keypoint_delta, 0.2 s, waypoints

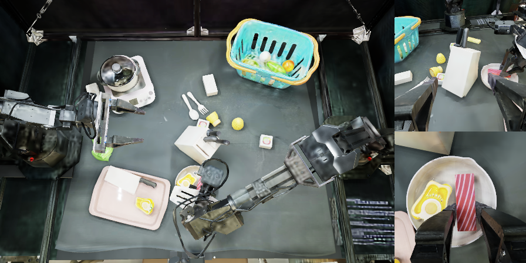R 5 876 125, 6 86 50, 92 15 -36, 23. L -151 715 269, 97 22 -2, -3 5 -100, 68. Camera 903, 0 94 33, 100 0 0

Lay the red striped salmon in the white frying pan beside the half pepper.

R501502501486498506513502495 L500500500
